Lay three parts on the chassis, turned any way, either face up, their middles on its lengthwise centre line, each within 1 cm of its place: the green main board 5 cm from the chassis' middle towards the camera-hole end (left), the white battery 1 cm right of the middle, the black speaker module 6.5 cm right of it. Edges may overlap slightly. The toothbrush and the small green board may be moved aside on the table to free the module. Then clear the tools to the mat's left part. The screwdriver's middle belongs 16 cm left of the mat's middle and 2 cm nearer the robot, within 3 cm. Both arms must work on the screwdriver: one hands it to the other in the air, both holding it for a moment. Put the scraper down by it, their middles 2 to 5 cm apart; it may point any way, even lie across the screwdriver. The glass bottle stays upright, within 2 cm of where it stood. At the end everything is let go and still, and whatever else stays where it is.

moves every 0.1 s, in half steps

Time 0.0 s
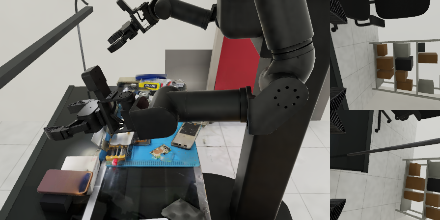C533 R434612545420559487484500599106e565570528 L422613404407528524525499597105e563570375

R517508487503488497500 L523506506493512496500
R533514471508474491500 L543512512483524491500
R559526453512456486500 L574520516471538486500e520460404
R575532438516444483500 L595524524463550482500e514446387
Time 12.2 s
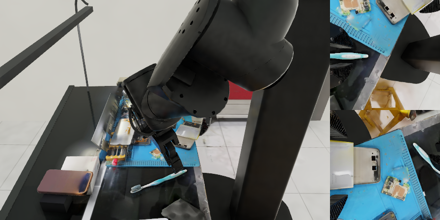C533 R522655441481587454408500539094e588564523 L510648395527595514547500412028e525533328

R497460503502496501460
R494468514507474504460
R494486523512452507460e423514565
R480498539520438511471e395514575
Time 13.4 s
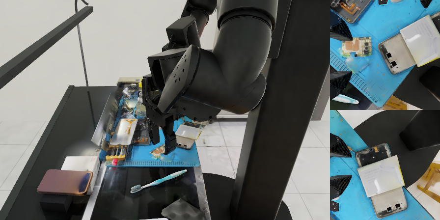C533 R515650463507599486440493420031e543561547 L500649419502600502565500424057e525553343

R475500549524430510500 L500524548495492506500
R474500547522434512500 L498518513497496503500
R477500540520438511500 L504506505
R486508529514456506500
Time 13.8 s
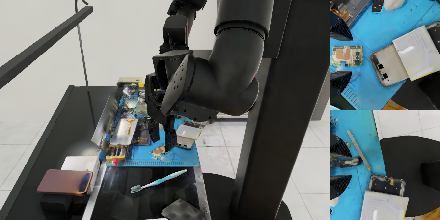C533 R512650472503600503482503402031e532557548 L500652423500600500567500425057e525557348

R487516519508472506500
R495512510505486503500
R499504502
hold
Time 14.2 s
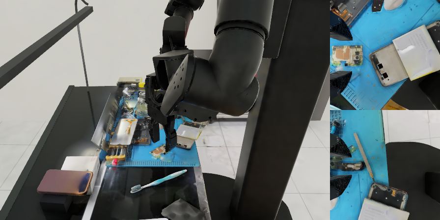C533 R510652473500600505491505401031e529557547 L500652423500600500567500425057e525557348

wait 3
R500506500500502500500 L500506500
R499512498500504500500 L500512500
R499512498 L502510501
R499510498500504500500 L503510503
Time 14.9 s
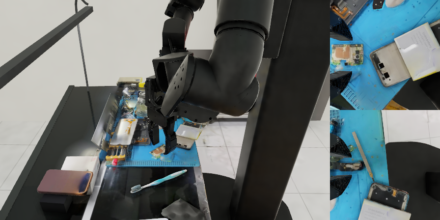C533 R510654473501600506489506401031e529557547 L500654422500600500567500426057e526558349

R499512498500506500500 L501512504
R499510498 L503508503
R499504498 L504508505
L502512506
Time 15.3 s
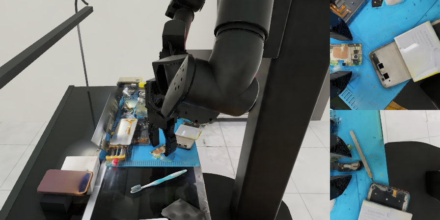C533 R510655473501600506487506401031e530558546 L500656422500600500567500426057e526558349

L501510504
R498504499 L503504503
R498506499 L504500505
R499508498 L502500506
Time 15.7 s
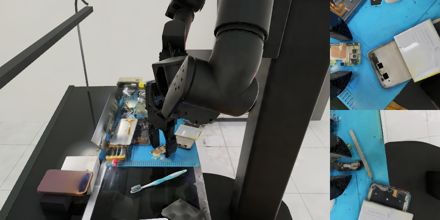C533 R510656473501600506487506401031e530558546 L500657422500600500567500426057e526558350

R499508498 L499500504
R500508500 L501500504
R502508499
R500500500 L500500500
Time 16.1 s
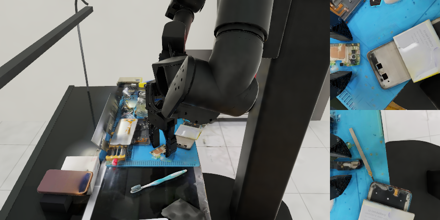C533 R510657473500600506487506401031e529558545 L500657423500600500567500425057e526558350

R500500500
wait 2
R501500502500500500495 L500500500500500500495
R501500502500500500495 L500500500500500500495
R500500500500500500494 L500500500500500500494
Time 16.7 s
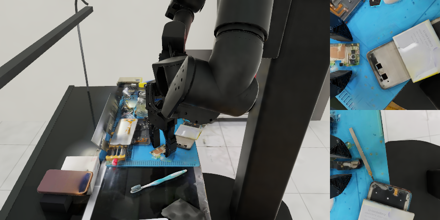C533 R510657473501600506487506401027e529558545 L500657423500600500567500425053e526558350

R500500500500500500494 L500500500500500500494
R500500500500500500494 L499500498500500500494
R500500500500500500494 L499500498500500500494
R500500500500500500494 L499500498500500500494
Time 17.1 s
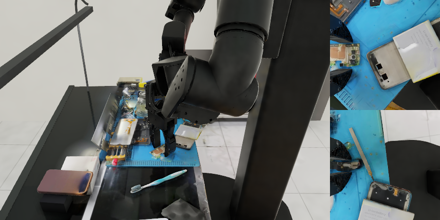C533 R510657473501600506487506401020e529558545 L500657423500600500567500425048e526558350

R500500500500500500494 L500500500500500500494
R500500500500500500494 L500502500500500500494
R500500500500500500495 L500502500500500500494
R500500500500500500495 L500502500500500500495
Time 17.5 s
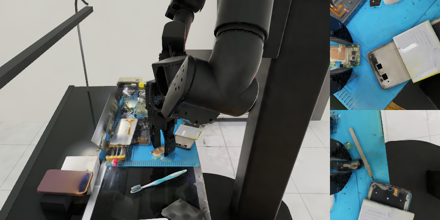C533 R510657473501600506487506401019e529558545 L500657423500600501567500425045e526558350

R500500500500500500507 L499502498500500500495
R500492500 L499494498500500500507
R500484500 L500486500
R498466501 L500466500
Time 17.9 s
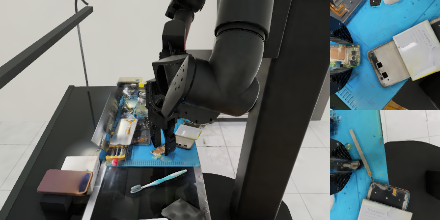C533 R510654473501600506487506401019e530558546 L501655422501600500567500425045e526558349

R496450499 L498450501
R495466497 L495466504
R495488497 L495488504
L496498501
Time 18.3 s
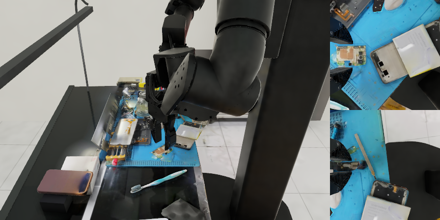C533 R510649473501600506487506401019e529557548 L501650422500600500566500425043e526557347

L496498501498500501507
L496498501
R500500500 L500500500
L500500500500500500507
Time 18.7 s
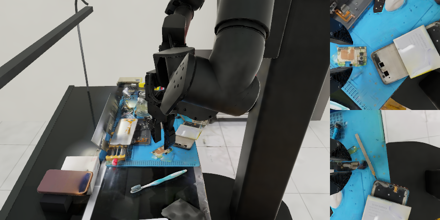C533 R510649473501600506487506401019e529557548 L500650422500600500567500425041e525557347

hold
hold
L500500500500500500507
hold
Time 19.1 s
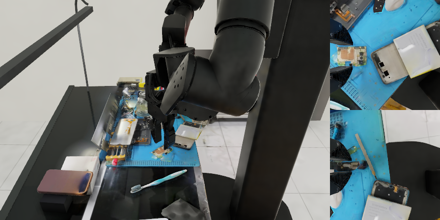C533 R510649473501600506487506401019e529557548 L500650422500600500567500425038e525557347

L502506499500500500518
L502512501500500500519
L504510501500500500515
L505510503500500500506
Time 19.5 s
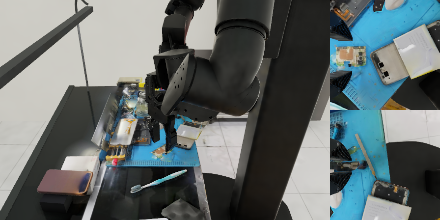C533 R510649473501600506487506401019e529557548 L500651422500600500567500425055e526557348

L505514503
L504512501
L504512501
L505514503
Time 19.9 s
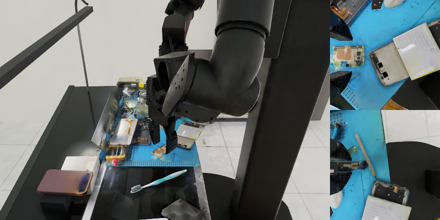C533 R510649473501600506487506401019e529557548 L501653423500600500567500426056e526558349

L505512503
L504512501
L505514503500498500500
L507510502
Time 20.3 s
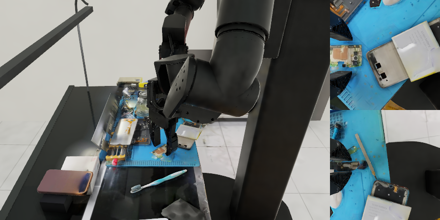C533 R510649473501600506487506401019e529557548 L501656423500600500567500426056e526558350

L504508501
L502510499
L502512501
L502510501
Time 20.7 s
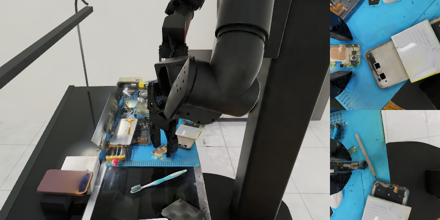C533 R510649473501600506487506401019e529557548 L501657423499600500568500426057e527559350

L502510501
L500500500
L500500500
hold
hold
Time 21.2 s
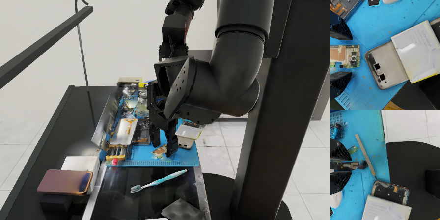C533 R510649473501600506487506401019e529557548 L501657423500600500568500426059e526559350

L500500500500500500488
L500498500500500500488
L500500500500500500475
L499502498500500500479
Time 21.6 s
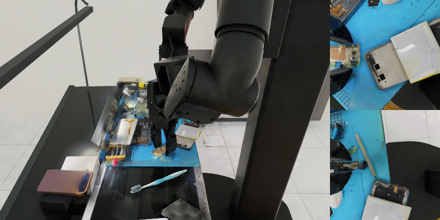C533 R510649473501600506487506401019e529557548 L501657423500600500567500426045e526559350

L499502498500500500485
L501502498500500500487
L501502498500500500487
L501502498500500500487
L501494498
L501486498
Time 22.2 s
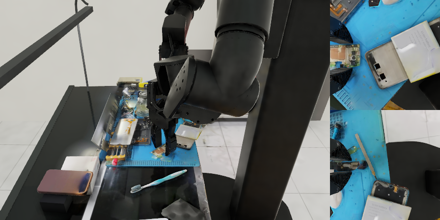C533 R510649473501600506487506401019e529557548 L501656423500600500567500426044e526559350

L500466500
L498450501
L494466502
L494490502
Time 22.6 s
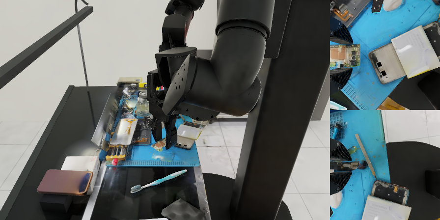C533 R510649473501600506487506401019e530557547 L501650423500600500567500426044e526557348

hold
hold
R517498487500506500490 L497496488
R534498473500514500490 L496492478
R566496449498520499490 L497492476
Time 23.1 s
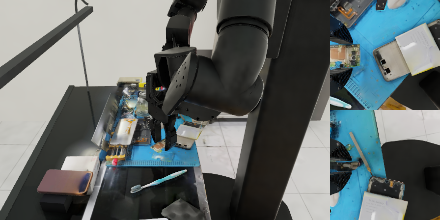C533 R514649470500600507479506402018e533559545 L501649420500600500567500426044e526555346

R584496438498526499490 L499492477
R589498436497526497490 L500494487
R582500440499524496490
R553514461499514496490
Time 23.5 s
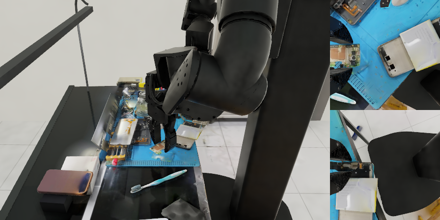C533 R528649459501600506462506408018e542566538 L500648418500600500568500426044e526554344

R530530481499506496490
R506530498
R501522498
R499512496498500501514
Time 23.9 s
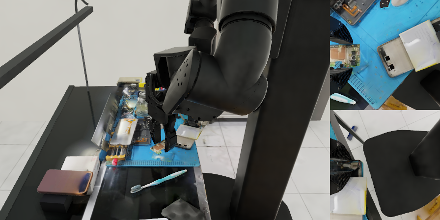C533 R530654458502600506460506408019e544567536 L501648418500600500567500426044e526554344

R501504498500498500507
R500480500500500500505
R498460501498502501500
R481466514489524499500 L508500506500514500490
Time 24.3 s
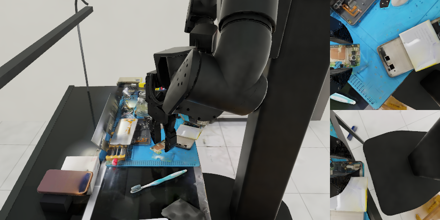C533 R531649458503600503457504410025e545566538 L501648418500600500566500425044e526554344

R467482531484544496500 L516500512500528500490
R456494549481558493500 L526502517498546501490
R453498552477566492500 L532502522498558501490
R445498560477570494500 L535502525498566501490
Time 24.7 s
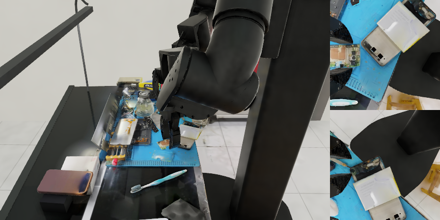C533 R522648467506599485423495436025e552560549 L507648423500600500535500406044e522553344

R447496560477570494500 L536500529501572502490
R446496558475568495500 L538500530500574500490
R447498560475568493500 L538502530498572501490
R446498564477570492500 L529502527499564502490
